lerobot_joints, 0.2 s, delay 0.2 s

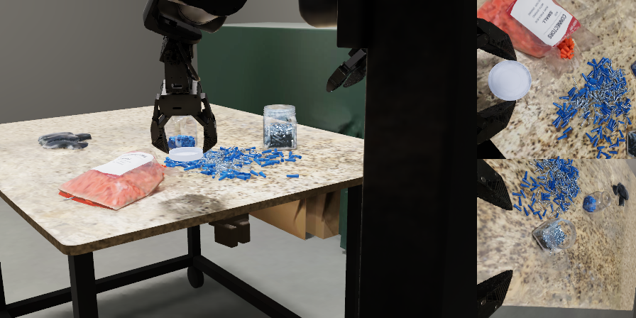R joints 49 -23 -9 -145 -14 49 11, 263 -245 152, 60 23 -76, 35 -94 0, 95. L joints 53 27 3 -143 -7 56 -26, 171 245 87, 35 -23 -91, -56 -83 0, 68. Camera -880 826 382, 80 -54 -25, -56 -83 -2
{"right_j1.pos": 49.1, "right_j2.pos": -23.4, "right_j3.pos": -9.0, "right_j4.pos": -144.7, "right_j5.pos": -13.8, "right_j6.pos": 48.8, "right_j7.pos": 10.6, "right_grip.pos": 100, "left_j1.pos": 52.7, "left_j2.pos": 26.6, "left_j3.pos": 3.4, "left_j4.pos": -143.0, "left_j5.pos": -7.4, "left_j6.pos": 55.8, "left_j7.pos": -26.4, "left_grip.pos": 72}

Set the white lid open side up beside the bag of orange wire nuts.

{"right_j1.pos": 49.1, "right_j2.pos": -23.4, "right_j3.pos": -9.0, "right_j4.pos": -144.7, "right_j5.pos": -13.8, "right_j6.pos": 48.8, "right_j7.pos": 10.6, "right_grip.pos": 100, "left_j1.pos": 50.0, "left_j2.pos": 24.8, "left_j3.pos": -1.3, "left_j4.pos": -127.7, "left_j5.pos": -8.0, "left_j6.pos": 43.7, "left_j7.pos": -22.3, "left_grip.pos": 61}
